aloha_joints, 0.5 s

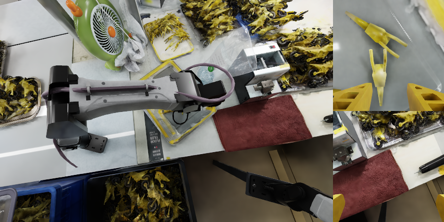R joints -12 77 98 -83 -5 -11, 280 -443 303, 47 -1 -88, 0 -100 1, 94. L joints -64 131 109 -61 -16 -78, 251 -1 46, 30 2 -95, 26 -96 6, 35. Camera 78 2 540, 24 13 -96, 23 -97 -7
[-1.112, 2.292, 1.901, -1.067, -0.278, -1.366, 0.37, -0.206, 1.351, 1.702, -1.444, -0.085, -0.183, 1.00]

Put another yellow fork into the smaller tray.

[-1.131, 2.239, 1.853, -1.064, -0.304, -1.384, 0.38, -0.206, 1.351, 1.702, -1.444, -0.085, -0.183, 1.00]
